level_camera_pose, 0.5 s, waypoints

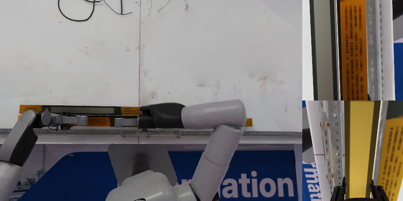R 25 1008 -3, 1 100 -3, 2 3 100, 44. L -365 1009 5, 12 99 -3, -2 -2 -100, 44. Camera 1085, 6 99 12, 100 -6 0
R506752249501600497502503600044 L409752251512599497498498400044

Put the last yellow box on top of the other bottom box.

R506752249500600497502503600059 L409752251512599498498498400060
